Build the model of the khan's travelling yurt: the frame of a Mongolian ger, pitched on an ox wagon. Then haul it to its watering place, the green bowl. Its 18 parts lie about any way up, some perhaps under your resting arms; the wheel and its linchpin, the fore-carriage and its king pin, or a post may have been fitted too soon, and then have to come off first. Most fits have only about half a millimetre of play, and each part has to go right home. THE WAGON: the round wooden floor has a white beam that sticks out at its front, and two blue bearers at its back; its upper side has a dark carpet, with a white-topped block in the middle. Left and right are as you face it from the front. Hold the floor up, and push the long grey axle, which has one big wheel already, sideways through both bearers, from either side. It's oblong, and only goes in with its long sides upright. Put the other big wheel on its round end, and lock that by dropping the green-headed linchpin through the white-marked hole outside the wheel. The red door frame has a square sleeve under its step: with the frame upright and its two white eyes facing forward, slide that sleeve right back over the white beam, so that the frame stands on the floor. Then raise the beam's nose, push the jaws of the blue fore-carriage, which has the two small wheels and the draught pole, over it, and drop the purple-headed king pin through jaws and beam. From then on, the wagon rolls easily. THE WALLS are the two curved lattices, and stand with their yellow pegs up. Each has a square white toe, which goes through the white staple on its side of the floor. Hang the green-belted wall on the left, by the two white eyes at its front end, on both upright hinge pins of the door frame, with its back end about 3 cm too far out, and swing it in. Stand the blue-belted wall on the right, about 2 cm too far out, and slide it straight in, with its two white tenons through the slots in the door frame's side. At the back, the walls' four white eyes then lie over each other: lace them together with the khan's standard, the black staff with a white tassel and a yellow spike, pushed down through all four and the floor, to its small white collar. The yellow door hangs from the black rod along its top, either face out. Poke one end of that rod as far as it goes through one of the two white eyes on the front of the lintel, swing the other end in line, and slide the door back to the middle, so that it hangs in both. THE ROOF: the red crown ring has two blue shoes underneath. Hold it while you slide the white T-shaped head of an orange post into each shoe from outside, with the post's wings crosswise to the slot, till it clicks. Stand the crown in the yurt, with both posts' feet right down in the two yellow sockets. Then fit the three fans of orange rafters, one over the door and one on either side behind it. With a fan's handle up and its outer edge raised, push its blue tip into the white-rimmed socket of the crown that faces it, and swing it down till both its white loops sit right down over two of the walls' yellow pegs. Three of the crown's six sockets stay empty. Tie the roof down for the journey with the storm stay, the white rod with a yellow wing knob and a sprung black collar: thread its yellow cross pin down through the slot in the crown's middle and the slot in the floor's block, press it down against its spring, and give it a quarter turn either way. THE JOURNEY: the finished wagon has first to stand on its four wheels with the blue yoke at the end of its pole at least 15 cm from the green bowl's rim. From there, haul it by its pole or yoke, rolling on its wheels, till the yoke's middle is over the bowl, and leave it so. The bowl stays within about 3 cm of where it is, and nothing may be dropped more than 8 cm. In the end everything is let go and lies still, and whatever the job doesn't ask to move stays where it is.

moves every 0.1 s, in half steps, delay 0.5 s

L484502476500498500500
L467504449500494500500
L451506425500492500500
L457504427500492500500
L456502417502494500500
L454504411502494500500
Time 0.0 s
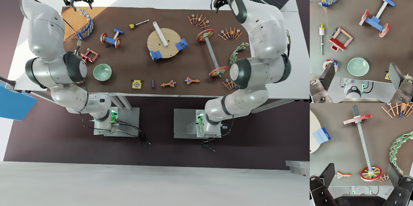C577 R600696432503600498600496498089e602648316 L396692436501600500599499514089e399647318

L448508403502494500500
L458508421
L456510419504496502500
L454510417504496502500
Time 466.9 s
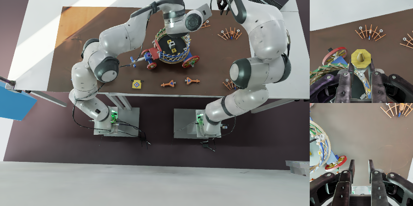C577 R600696432505600498600495498026e602648316 L559706435522568570595501469026e436663339

L506518500
L506518502
L506520502
L506520504
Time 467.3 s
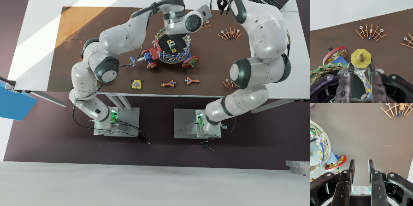C577 R600696432505600498600495498026e602648316 L558707435521568570595502470026e436663339

L506518504
L506514504
L506510504
L506508504
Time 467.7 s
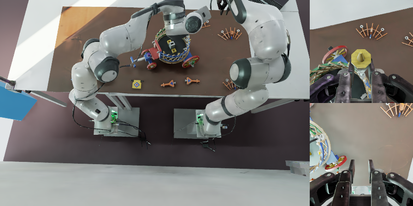C577 R600696432505600498600495498026e602648316 L558709434521568570595502470026e436663339

L506508504
L506508504
L506508504
L506504502
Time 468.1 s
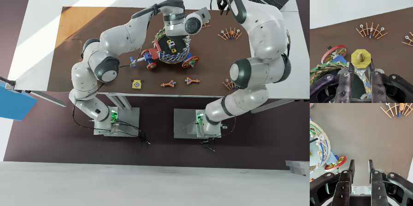C577 R600696432505600498600495498026e602648316 L558710434521568570595502470026e436663339

L506500502
L506496500
L506494502
L506494502
L504494502
L504496502
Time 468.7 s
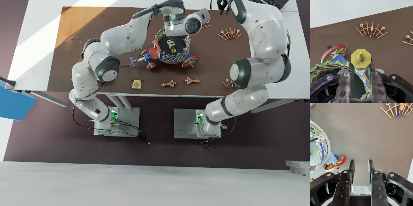C577 R600696432505600498600495498026e602648316 L558712435521569570595502470026e436663339

hold
hold
hold
hold
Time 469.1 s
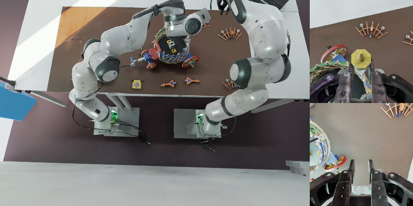C577 R600696432505600498600495498026e602648316 L559711435521568570595502470026e437664339

hold
hold
L498508498
L498516498
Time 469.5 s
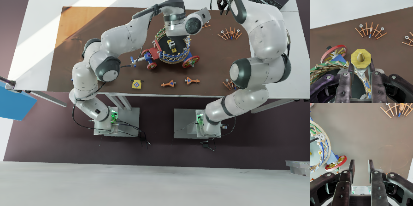C577 R600696432505600498600495498026e602648316 L559711435521568570595501470026e437664339

L498524500
L498528500
L498530500
L498530498
L496530498
L496530498
L494530496
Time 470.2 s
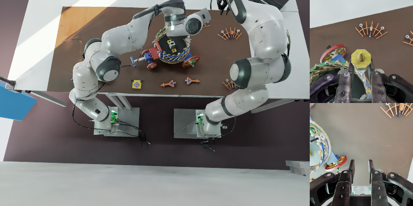C577 R600696432505600498600495498026e602648316 L559713435520569570595502470026e438665340

L494532496
L494532494
L494532494498500496490
L494532494
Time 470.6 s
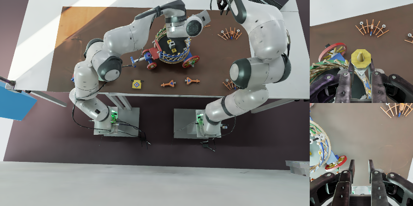C577 R600696432505600498600495498026e602648316 L560717436519569570596503471026e438666341

L492532494
L492532494
L492536492
L490542492
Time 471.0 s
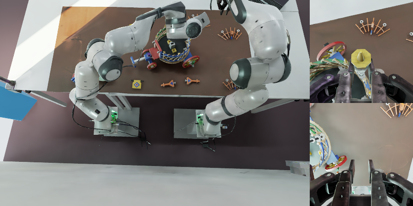C577 R600696432505600498600495498026e602648316 L560721436519569570596503471026e439666341

L488544492
L488548492
L488544492
L488538492
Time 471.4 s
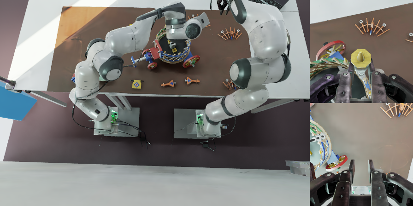C577 R600696432505600498600495498026e602648316 L561722436520568570596501471026e439667342

L488530492
L488522492
L488518492
L488516492
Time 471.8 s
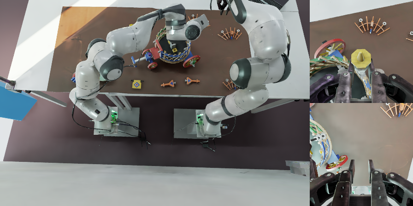C577 R600696432505600498600495498026e602648316 L561725436520569570596502471026e440667342

L488516492
L488516494
L488514494
L488504494
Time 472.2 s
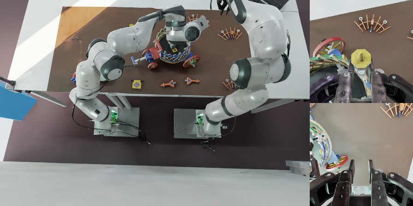C577 R600696432505600498600495498026e602648316 L561727436520569570596502471026e440668342

L488500494
L490500494
L490500496
L492500498
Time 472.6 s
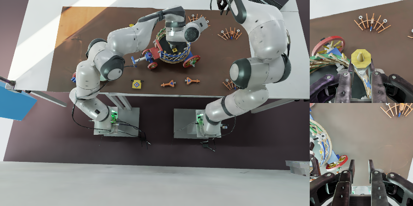C577 R600696432505600498600495498026e602648316 L560729436521569569596501471026e440667342

L496500498
hold
hold
hold
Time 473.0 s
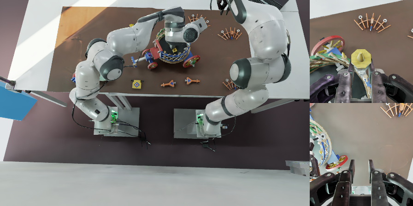C577 R600696432505600498600495498026e602648316 L559729436521569569596501471026e439667342

hold
L502500502500500500514
hold
L502500500500500500512
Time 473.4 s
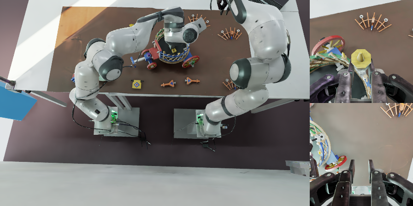C577 R600696432505600498600495498026e602648316 L559729435520569569596501471026e439666341

L504498500500500500505
L506494500
L506492500
L500478488
L495464474
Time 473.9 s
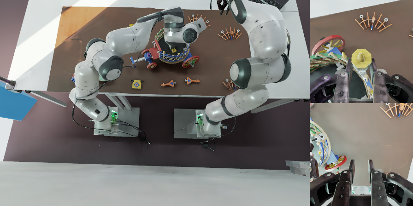C577 R600696432505600498600495498026e602648316 L558730435520569569596501471040e439666342

L487446458
L477436442
L473452451
L473470463
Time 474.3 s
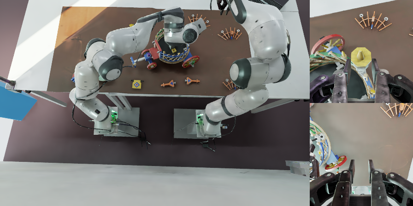C577 R600696432505600498600495498026e602648316 L559729434521569569595501470038e438665341

L474490479
L480504490
L484510494496498504500
L484508494
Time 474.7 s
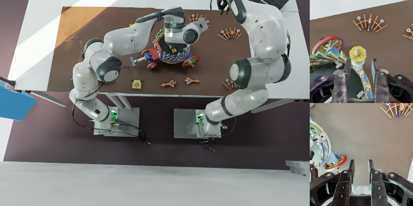C577 R600696432505600498600495498026e602648316 L560722429522568570595500469038e437663339

L488502496
L490498496
L494494498
L496494500
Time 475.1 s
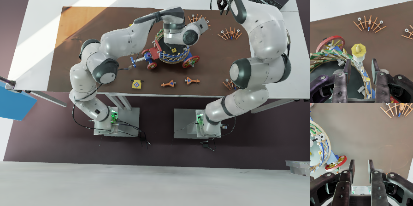C577 R600696432505600498600495498026e602648316 L558720427522568570595501470038e435661336

hold
hold
hold
L504502500
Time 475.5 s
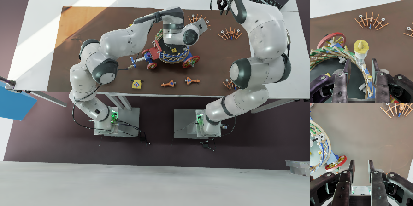C577 R600696432505600498600495498026e602648316 L557721427521569569596501471038e434661336

L504502498
L504502498
L504502498
L504500500
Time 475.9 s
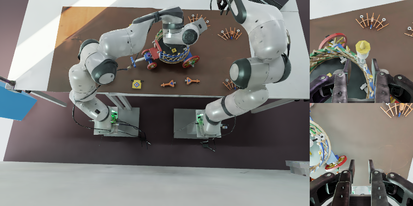C577 R600696432505600498600495498026e602648316 L556720427520569569596502470038e434660335

L504500500
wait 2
L478508484492498500509
L455514467484496502509
L429518455478496504508
L431510461484496504500
L421510458484496506510
L417514450482496506510
L413522442478496506509
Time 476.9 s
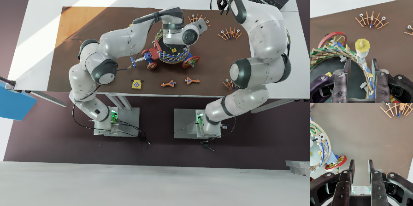C577 R600696432505600498600495498026e602648316 L555722424520573566596500471046e432659334

L427518455484496506500
L423518452484496506509
L421522448482496506509
L415526444478496508508
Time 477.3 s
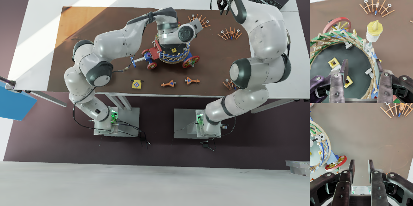C577 R600696432505600498600495498026e602648316 L546724419517579559596499473056e428656330

L427518457484498506500
L425520454484496506509
L423522450482496506509
L417528444480496508509
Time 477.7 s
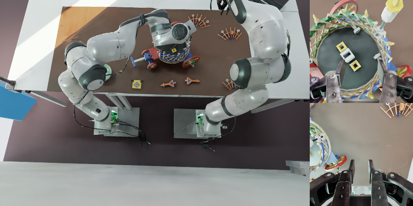C577 R600696432505600498600495498026e602648316 L536728411514586549597498476065e422652324

L431522459486498508500
L427522459486496506509
L425526456484496506509
L417532450480496508508
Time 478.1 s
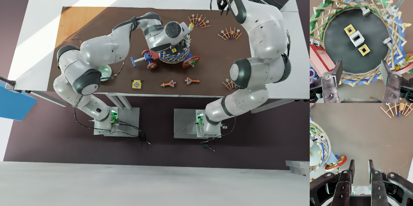C577 R600696432505600498600495498026e602648316 L527731405512591541597497477074e418650319

L429524463486498506500
L429524463486496506505
L425528458484496506505
L419534452480496508505
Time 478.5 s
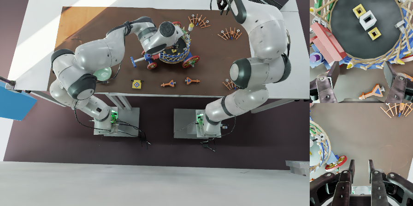C577 R600696432505600498600495498026e602648316 L518736398509595531598497480083e414648314

L433526463486498506500
L431526463486498506500
L429530459484496506500
L421536450482496506500
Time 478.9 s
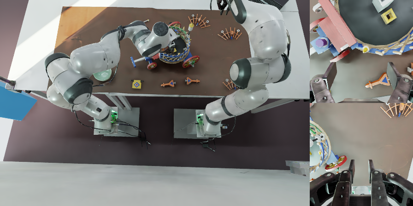C577 R600696432505600498600495498026e602648316 L509741392507597522598497482088e411647309

L435528463486498504500
L435530461486498504500
L431532457484498506500
L425538452482496506500
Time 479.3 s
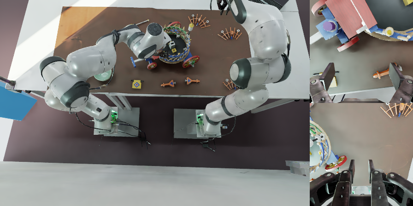C577 R600696432505600498600495498026e602648316 L500746386504599512599498484088e408647305

L439530463486498506500
L437532461486498506500
L435534459484498506500
L429540453482496506500
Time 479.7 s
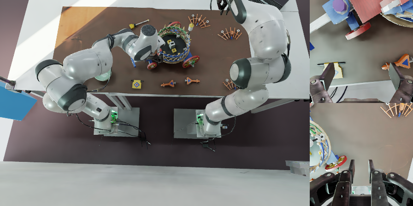C577 R600696432505600498600495498026e602648316 L490753379502600501599498486088e405646302

L441530463486496504500
L441536463486498504500
L439540461486498504500
L437544459484498504500
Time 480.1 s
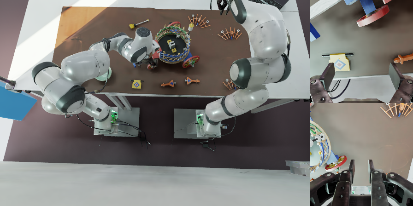C577 R600696432505600498600495498026e602648316 L482758374499600492599500488088e403646300

L447536467488498504500
L457534473492498504500
L466530479
L474528483496498502500
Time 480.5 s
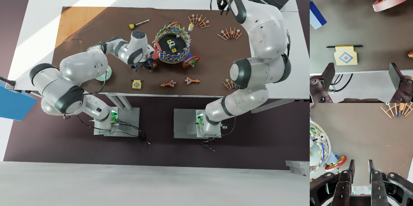C577 R600696432505600498600495498026e602648316 L474764368498599483599500489088e402646299

L478526488
L482524496
L486522500
L488520502502500498500
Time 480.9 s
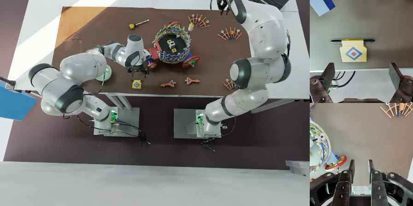C577 R600696432505600498600495498026e602648316 L468771363496597476600502491088e402646300

L488520502
L490518504500500500500
L490518504
L494514508
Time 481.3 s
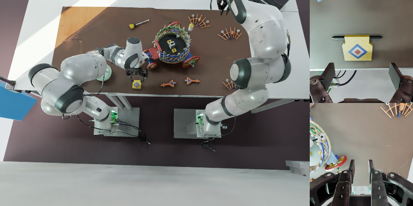C577 R600696432505600498600495498026e602648316 L465774360496596474600502491088e402646300

L496512510
L498510512
L500508512
L500508512
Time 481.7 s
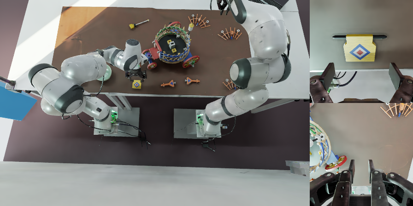C577 R600696432505600498600495498026e602648316 L464777358496596473600502491088e402646300

L500508512
L500506510
L500506506
L502504504
L502502500
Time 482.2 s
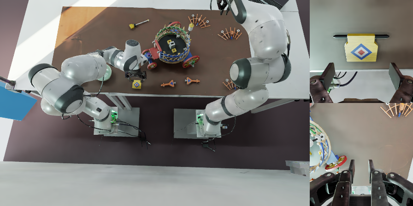C577 R600696432505600498600495498026e602648316 L463777358496596473600502491088e402646300

hold
hold
hold
hold
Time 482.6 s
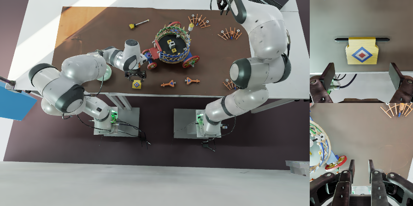C577 R600696432505600498600495498026e602648316 L463778359496596474600502491088e402646300

hold
hold
hold
hold
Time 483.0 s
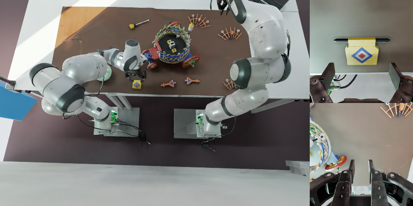C577 R600696432505600498600495498026e602648316 L463778359496596474600502491088e403646301

hold
L500516498
L500530494
L498542490
L496548486
L494538486
L494532488
L494528488
L494526488
L494528488
L494528488
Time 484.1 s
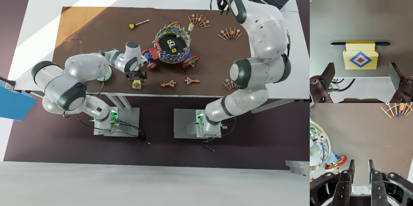C577 R600696432505600498600495498026e602648316 L463783359496596474600502491088e404646303

L494528488
L494522488
L494518490
L494512490
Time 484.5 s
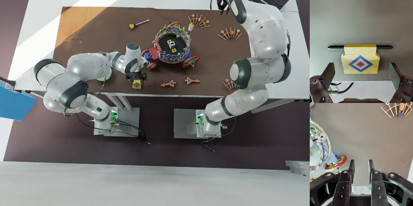C577 R600696432505600498600495498026e602648316 L463786358496596474600502492088e406646305

L494510492
L494508492
L494508492
L496508492
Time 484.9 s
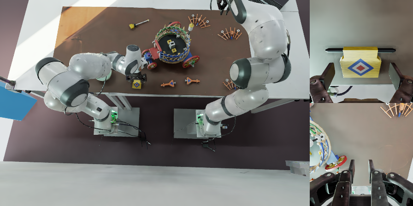C577 R600696432505600498600495498026e602648316 L463788358496596474600502492088e406646306

L498504494
L500502496
hold
hold
L502498498500500498460
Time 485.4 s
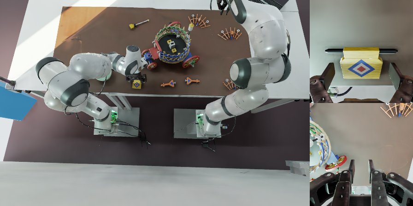C577 R600696432505600498600495498026e602648316 L463789357496596474600502491088e406646306

L502498498500500498460
L500498500500500500460
L498498500500500500460
L498500500500500500460
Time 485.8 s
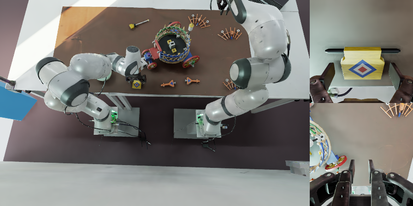C577 R600696432505600498600495498026e602648316 L462789357496596474600502491088e406646306

L498500500500500500460
L498500500500498500460
hold
L492454498502500498490
